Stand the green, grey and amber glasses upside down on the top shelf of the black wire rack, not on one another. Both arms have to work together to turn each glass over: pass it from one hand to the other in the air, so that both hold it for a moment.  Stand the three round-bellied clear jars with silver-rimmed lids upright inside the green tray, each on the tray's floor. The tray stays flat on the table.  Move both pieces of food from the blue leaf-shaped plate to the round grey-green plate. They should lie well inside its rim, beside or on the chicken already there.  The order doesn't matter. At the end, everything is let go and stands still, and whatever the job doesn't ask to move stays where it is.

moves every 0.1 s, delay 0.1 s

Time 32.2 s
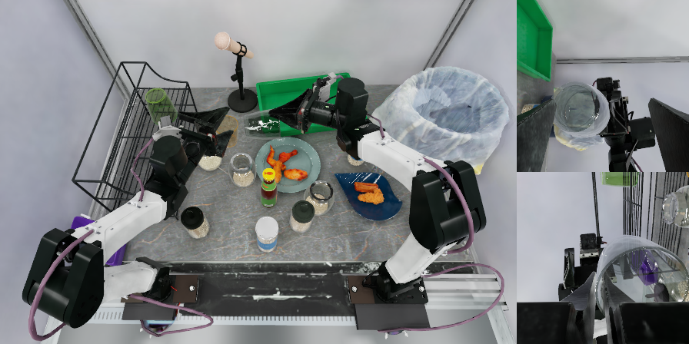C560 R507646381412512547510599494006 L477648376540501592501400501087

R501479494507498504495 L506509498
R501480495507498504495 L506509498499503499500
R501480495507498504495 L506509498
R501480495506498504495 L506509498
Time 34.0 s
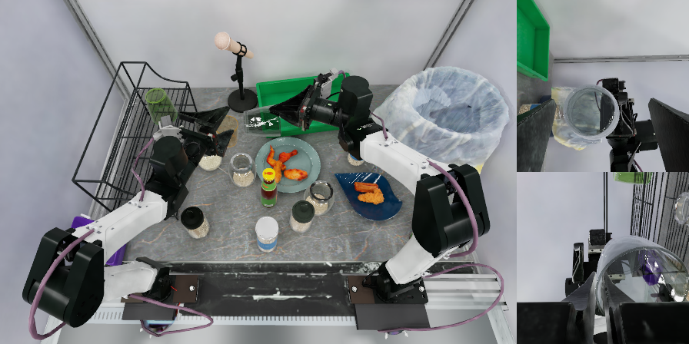C560 R507641379411507546507600499006 L478647376540500592500400500087

R500498500 L504509499
R500498501 L504508499
R500498501 L504507499
L504508499
R498498499 L506509498499503500500
R496498497501498501495 L508510497498503500500
R493499496 L509511496497504500500
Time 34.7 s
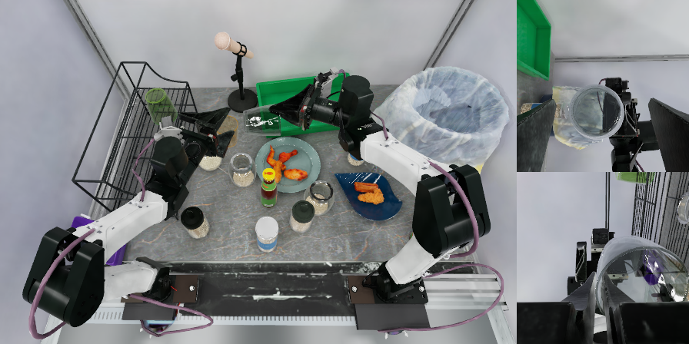C560 R507640379411506546507600500006 L478648376541501591500400500087

R491499494500497501495 L511511495497504500500
R490500493500497500495 L510511495497504500500
R490500493500497500495 L511511494497504501500
R491500494 L510511494497504501500
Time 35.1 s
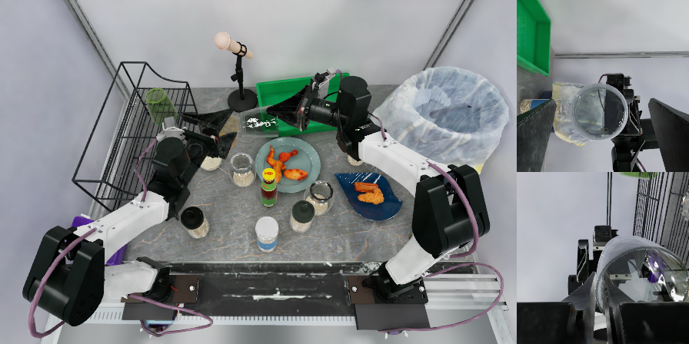C560 R505640377410505544506600500006 L480648375542501591500400501087

R491500494500497500495 L510511494497504501500
R491501494 L510511494497504501500
R491500494500497500495 L510511494497505501500
R491500494 L510511494497505501500
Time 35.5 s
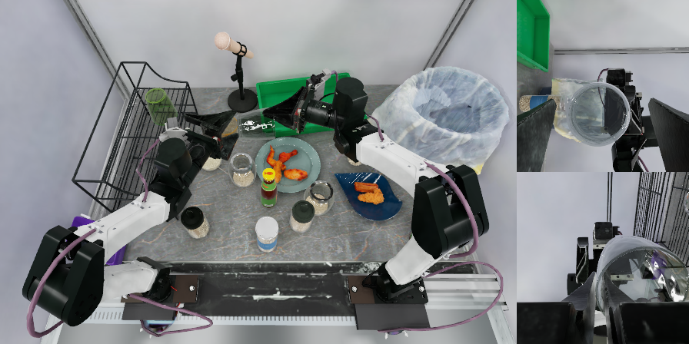C560 R502640375409505541506600501006 L482648374544501590500400501087

R492500495 L509511494497504501500
R492500495500498500495 L510511493497504501500
R492500495500498500495 L511511493497505501500
R491500495500497500495 L510511493497504501500
